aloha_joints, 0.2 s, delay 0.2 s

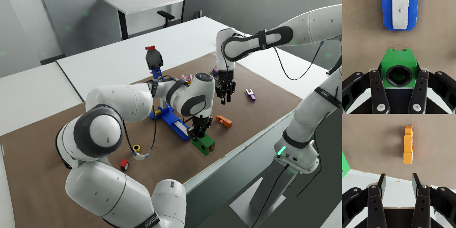R joints 7 -16 15 -136 21 102 9, 313 -192 153, -38 15 -91, 5 -98 -19, 46. L joints 41 42 -105 -138 47 117 -91, 262 33 81, -3 -2 -100, 3 -100 2, 55. Camera -175 522 868, 57 -42 -70, -59 -81 0
[0.709, 0.741, -1.824, -2.410, 0.816, 2.048, -1.596, 0.63, 0.114, -0.286, 0.265, -2.375, 0.360, 1.782, 0.154, 0.52]

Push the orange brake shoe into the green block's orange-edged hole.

[0.654, 0.712, -1.744, -2.364, 0.843, 2.051, -1.552, 0.17, 0.138, -0.321, 0.357, -2.448, 0.249, 1.863, 0.269, 0.52]
